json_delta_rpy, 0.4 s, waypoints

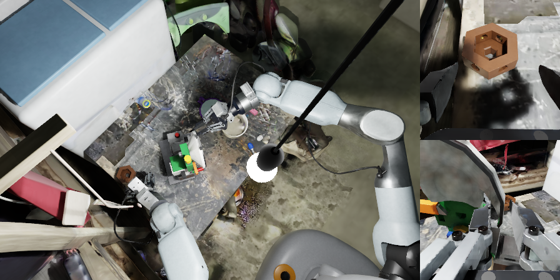R 702 -224 245, 48 84 -26, 87 -50 0, 18. L 850 15 50, 78 -14 -61, -18 -98 0, 81. Camera 483 17 1099, 17 -28 -94, -85 -53 0

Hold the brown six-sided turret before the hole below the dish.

{"right": {"position": {"x": -0.1, "y": 0.1, "z": -0.1}, "grip": 0.21}, "left": {"position": {"x": 34.6, "y": 2.7, "z": -25.8}, "rotation": {"roll": 0.1, "pitch": 0.0, "yaw": 0.3}, "grip": 0.88}}
